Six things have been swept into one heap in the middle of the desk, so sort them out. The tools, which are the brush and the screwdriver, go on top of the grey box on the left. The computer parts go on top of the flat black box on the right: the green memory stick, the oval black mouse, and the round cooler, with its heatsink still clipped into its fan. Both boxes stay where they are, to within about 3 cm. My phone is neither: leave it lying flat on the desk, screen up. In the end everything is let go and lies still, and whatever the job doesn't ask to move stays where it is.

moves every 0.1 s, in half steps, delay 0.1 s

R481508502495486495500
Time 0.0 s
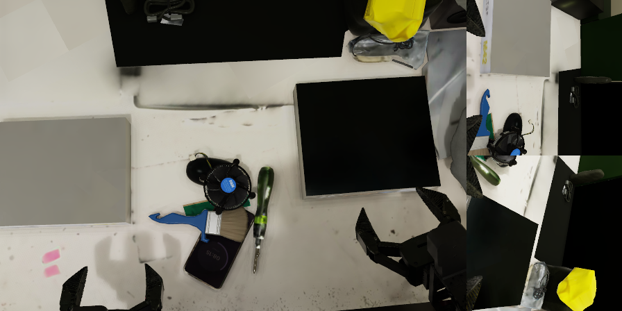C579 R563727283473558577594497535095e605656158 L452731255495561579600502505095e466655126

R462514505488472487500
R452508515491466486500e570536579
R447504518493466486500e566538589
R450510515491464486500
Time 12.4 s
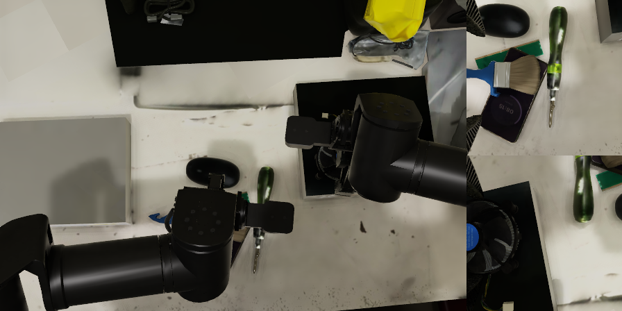C579 R552763301500600500512500599092e607661262 L492757270500600500492500400095e430662237

L501560504500500500490
L502572498498500500484
L505566497498500500488
L502554498500498500493
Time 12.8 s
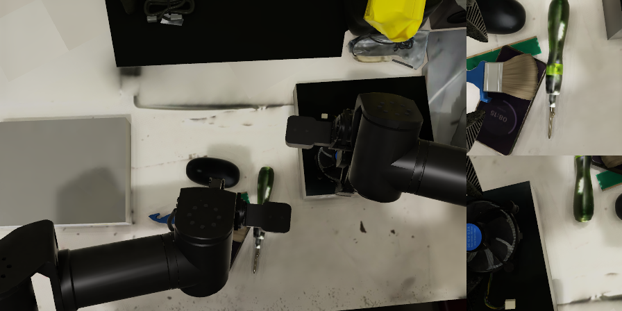C579 R552763301500600500512499599094e607661262 L491768271500600500492500400083e433665235

L503542496
L503526496
L505514497
L506504501498500500460
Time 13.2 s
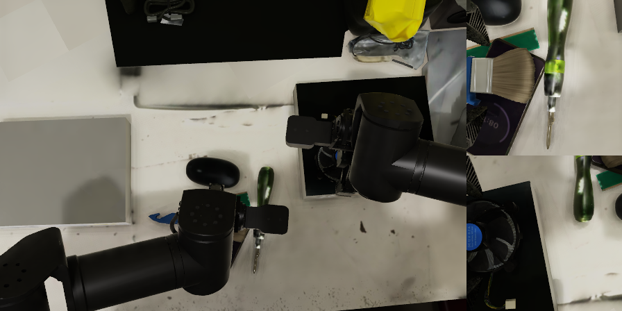C579 R552763301500600500512500599095e607661262 L491775271499600500492500400078e435668233

L504502501498500500460
L504500501500500500460
L502500498500500500460
L503500496500502500460
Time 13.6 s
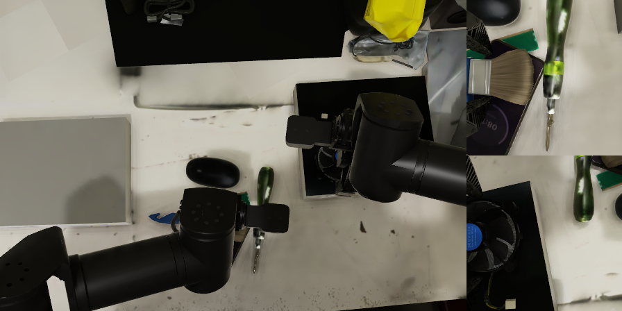C579 R552763301500600500512500599095e607661262 L491775271499600500493500400057e436668233

L504500499500502498460
R504470501 L502494500
R508440502 L500486500
R505438507 L502486500
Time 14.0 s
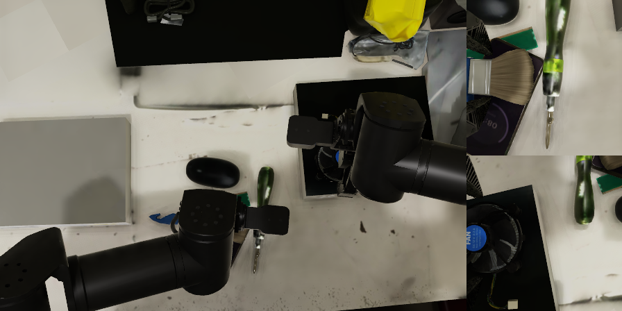C579 R553759300501600500512500599095e608660263 L492775270500600500492500400057e435668233

R524446513 L502486502
R544450513 L500484502
R550458516 L500484502
R556454517 L502470502
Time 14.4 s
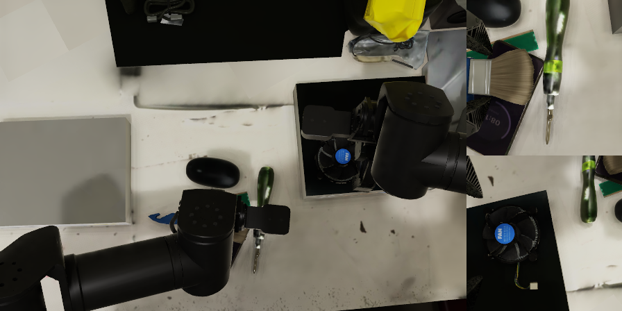C579 R558749302501600500512500599095e615653264 L492772271500600500492500400057e434667234

R568448518 L502454500
R583442525 L501446504
R583442523 L500446502
R550464516 L500466502
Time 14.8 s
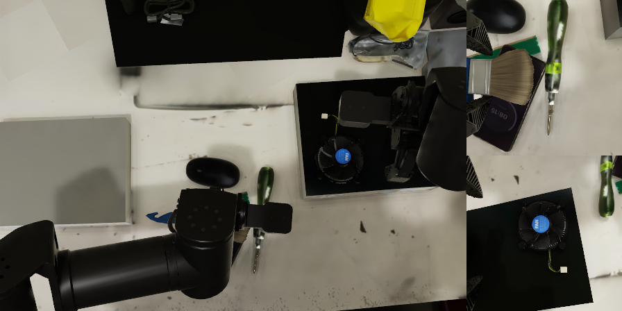C579 R571739304500600500511500599095e625644262 L492763270500600500492500400057e432664235

R519486508 L502488502
hold
hold
hold
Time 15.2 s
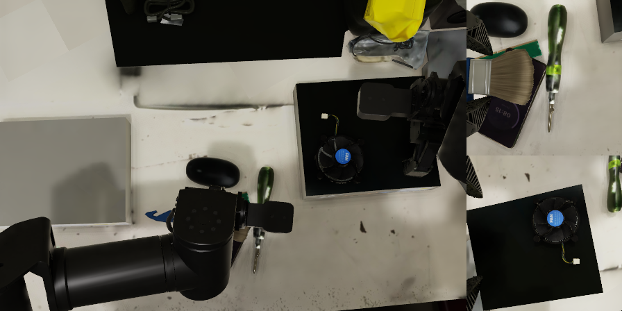C579 R576735306501600501512499599095e628641260 L492760271500600500492500400057e430662236

hold
R470508496499500504500 L473490505500498502490
R442516495499502506500 L445480511500496500490
R427522489500500508500 L433476517
R425524489500500508494 L436474516500496500490
R427524488498502508494 L438472514
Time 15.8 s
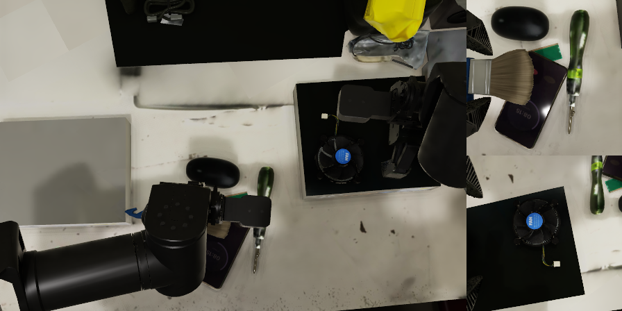C579 R565738305497600501512499599094e624645262 L481757272500600500494500400057e423658234

R427522489498502508495 L438474516500496498490
R427522489500500508494 L434476515
R425524487501500506500 L432480515500496500490
R427524488499502506500 L434482515
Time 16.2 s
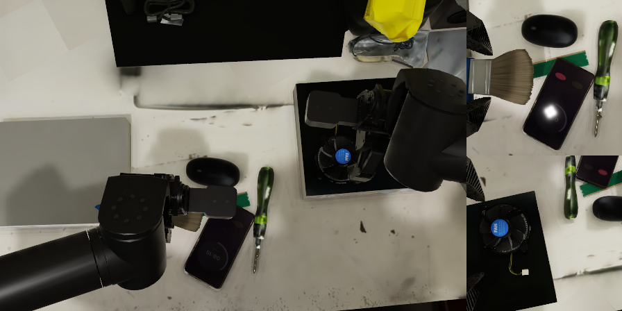C579 R551742304492600502513500599088e616652264 L468753275500600500496500400057e414652229

R425522489500502508495 L433486517500496500490
R426522491500502508500 L429490517
R427522488498500508500 L429492517502496500490
R427522489501500506500 L430498515502494500490
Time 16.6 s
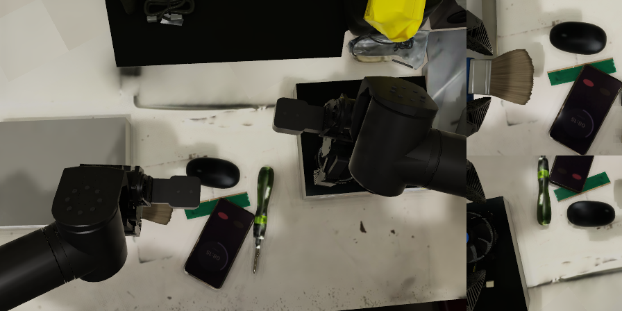C579 R537746302486599502514500599083e606660264 L454750278500600500498500400057e407647224

R426522491503502507500 L430502515
R427522488500502508500 L432504515500496498490
R427522488498502508500 L430508515500494500490
R427522489501500506500 L427510516
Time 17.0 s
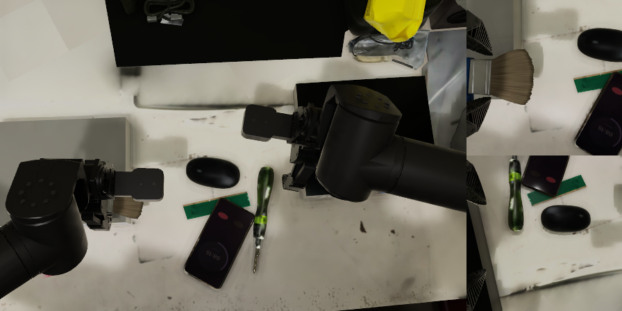C579 R523750300482598503515500599083e597665263 L441751280500600500500500400057e403644219

R427522489501500506500 L432512513500496500490
R427522488500502508500 L438520512
R427522488500502508500 L445526511500496498490
R431520486499500506500e454510497 L454528507
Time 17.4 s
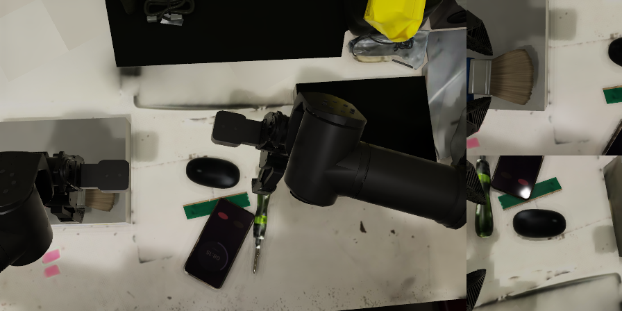C579 R509754299477597504516500599083e587670262 L428754283500600500503500400057e401643217

R455514491e469502502 L469518504
R464508499501500504500 L490514500
R465508501 L504514501
R467510493 L506516501
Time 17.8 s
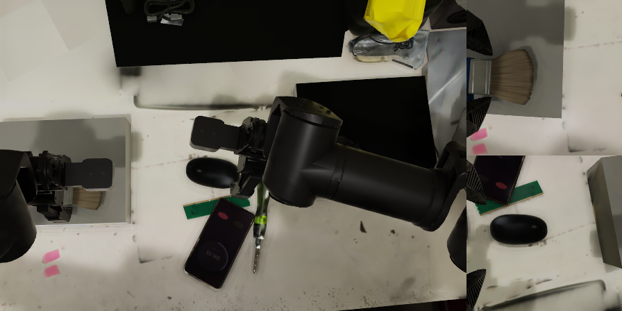C579 R500756298474596504516500599083e580671261 L422758284500600500504500400057e401644216

R473510495502502502500 L506512501
R476508495 L504510501
R483508495e491498504 L504508501
R484506499500500502500e493494507 L504506501
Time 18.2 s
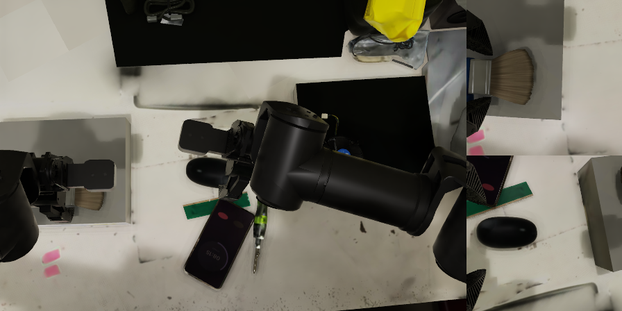C579 R495758297473596505517500599083e577672260 L422760284500600500504500400057e402645217

R487502504 L506506501
R487504502 L506506501
R484504499502500502500 L506506501
R489502502 L504504501
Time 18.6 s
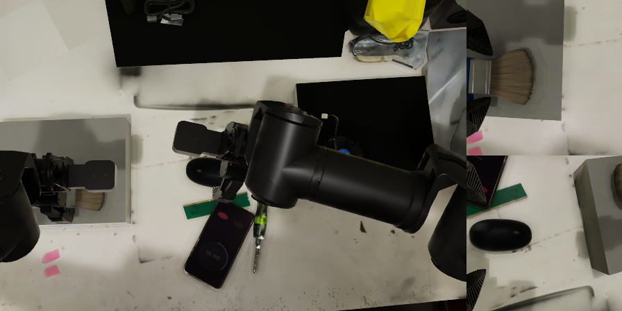C579 R492758297472596505517500599083e575672261 L422761284500600500504500400057e402645217

R496504499 L506502501
L504502503
L504500503
L504500503
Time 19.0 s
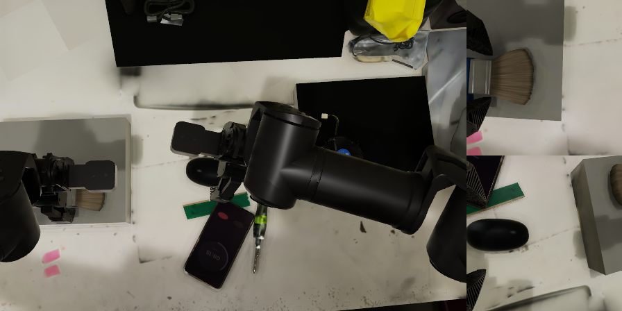C579 R491759297471596505517500599083e574672260 L422762284500600500504500400057e403646217

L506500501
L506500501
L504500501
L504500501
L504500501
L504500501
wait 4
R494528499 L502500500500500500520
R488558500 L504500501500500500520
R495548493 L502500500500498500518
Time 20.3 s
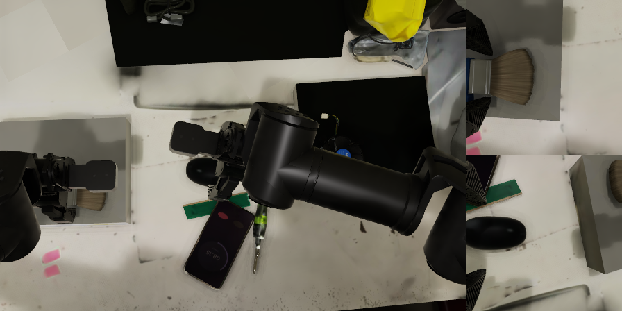C579 R490762298470595506517499599083e573672260 L423762284500600500504500400062e403646217

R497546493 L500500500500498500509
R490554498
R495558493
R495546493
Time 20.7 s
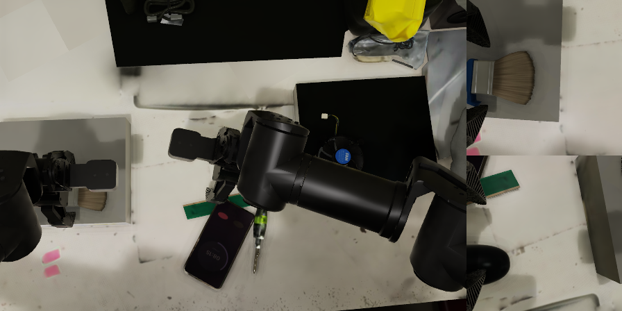C579 R488772297471595506517499599083e569673258 L423761284500600500504500400075e403646217

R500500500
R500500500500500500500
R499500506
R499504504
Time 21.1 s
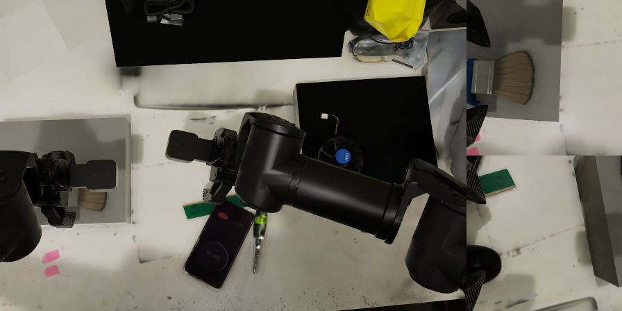C579 R486773298469595506517499599083e568674257 L423761284500600500505500400075e403646217

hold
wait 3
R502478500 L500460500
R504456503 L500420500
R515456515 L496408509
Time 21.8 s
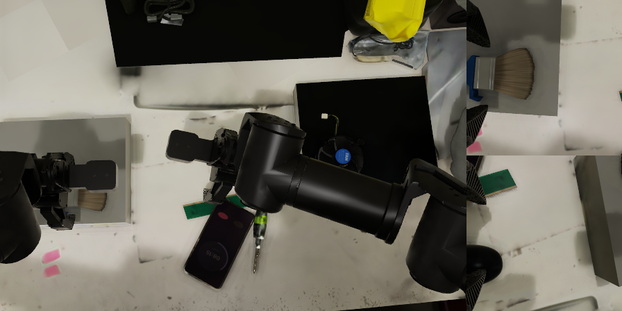C579 R487771297470595506517499599083e568673258 L423757283501600499505499400075e402644216

R528470524 L498424510
R536482525498500498500 L499442506
R525484517e518484520 L499458506
R521486518 L497478505
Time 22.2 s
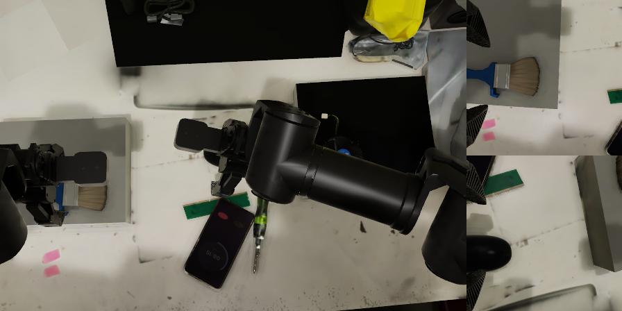C579 R491766300470595505517500599083e573672260 L423743283501600500505500400075e398639213

R523490519 L497492504
R523492517 L498498502
R516494511498498498500 L498498502
R515494509 L498498502
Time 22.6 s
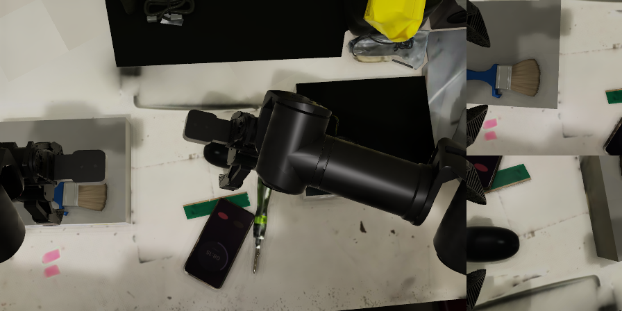C579 R495764303470595505516500599083e576670263 L423742284501600500505500400075e398638212

R512494511 L498498502
R515496509 L498498502
R513496509
R511494508
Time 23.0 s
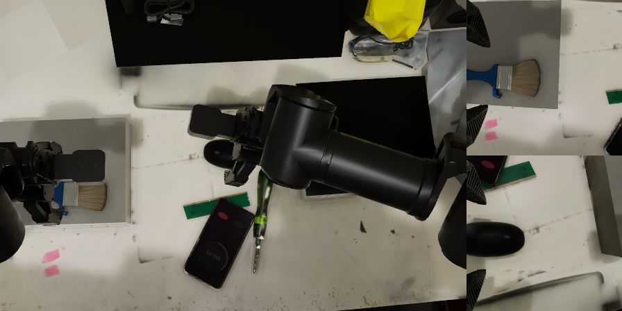C579 R498763305471596505516500599083e577669264 L423742284500600500505500400075e398638212

R505496503
hold
hold
hold
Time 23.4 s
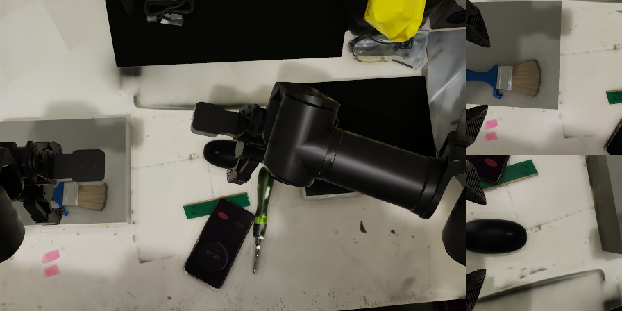C579 R498763306471596505516500599083e578669264 L423742284500600500505500400075e397638212

R496528499
R491558502500502500500
R496562497
R493552493
R492548498
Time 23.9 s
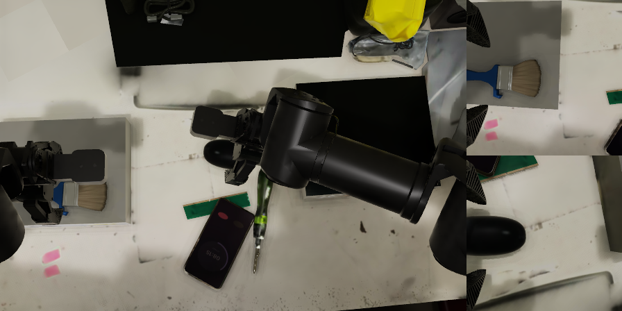C579 R497772306471595505517500599083e574670262 L423742284500600500505500400075e397638212

R496534497
R499518494
R498506498500500500460
R498504498500500500460
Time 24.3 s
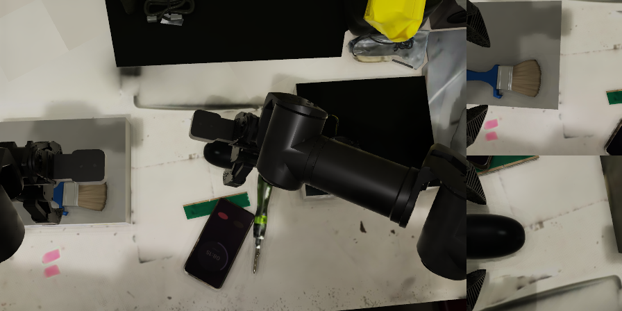C579 R496777306471596505517500599080e571671261 L423742284500600500505500400075e397638212

R500502500500500500460
R500502500500500500460
R500502498500500500460
R500502498500500500460
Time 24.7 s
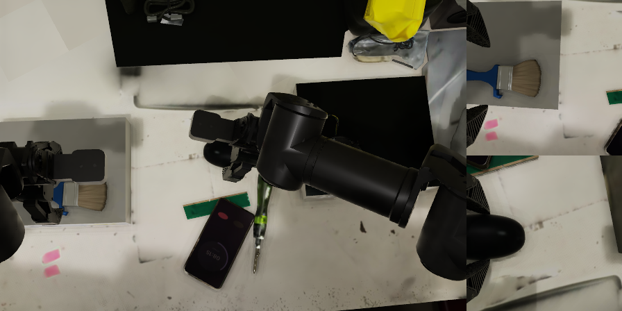C579 R496777306471596505517500599061e571671261 L423742284500600500505500400075e397638212

hold
R500484498
R500468498
R498430502
R499402506
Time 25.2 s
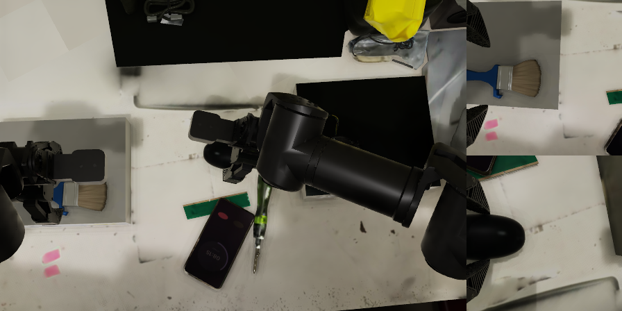C579 R497773305472596504517501599061e573671262 L423742284500600500505500400075e397638212

R493428513
R496472511
hold
hold
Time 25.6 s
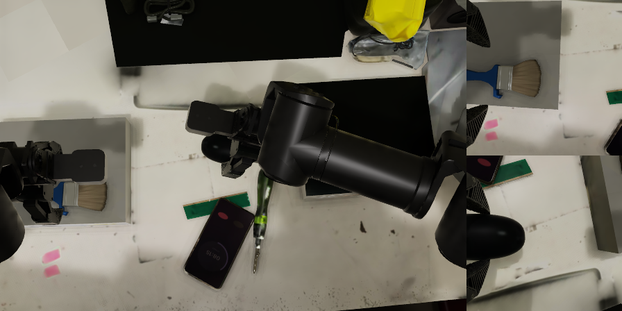C579 R496763306471595505517500599061e577669264 L423742284500600500505500400075e398638212

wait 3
R527486507500504500490 L516502499502510502500
R552474514500506500490 L535506499502520502500
R571472522500508498490 L552510494500524502500
R548482514 L536508495500516502500
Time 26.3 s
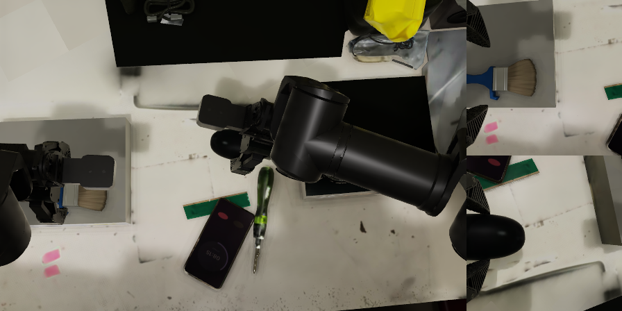C579 R503759308471596505519500598061e582668265 L426742284499600501496501400075e398638213

R544482513500506500490 L536508495500516502500
R553474512500508502490 L539508498502520502500
R571472520500510500490 L554510496502526502500
R550482514 L536508495500516502500
